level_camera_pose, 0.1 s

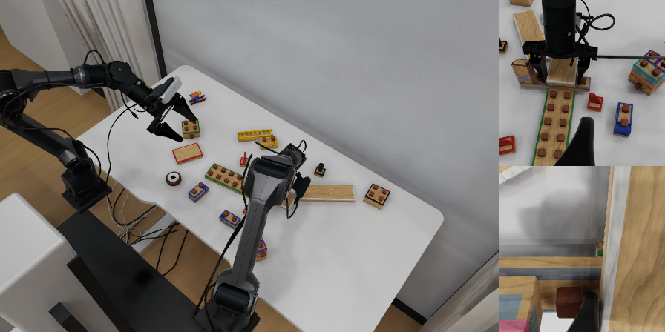R 73 1136 772, -23 96 13, -48 0 -88, 68. L -172 846 784, 75 58 -31, -38 0 -93, 73. Camera 1182, 0 79 61, 100 0 0
R518784443477596513452500412068 L457711446575558469462500407073

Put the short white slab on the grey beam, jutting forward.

R520777443477597512453500412067
